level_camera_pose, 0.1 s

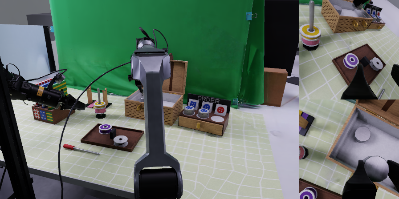R -12 354 944, 1 90 44, 100 -4 6, 42. L -250 360 782, 85 45 28, 47 -40 -79, 50. Camera 490, 0 39 92, 100 0 0
R497589486501590544600496506042 L437590445585545528547460421050

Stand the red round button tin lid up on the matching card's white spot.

R491583479507583555597481517000 L437589438591540514536444426049
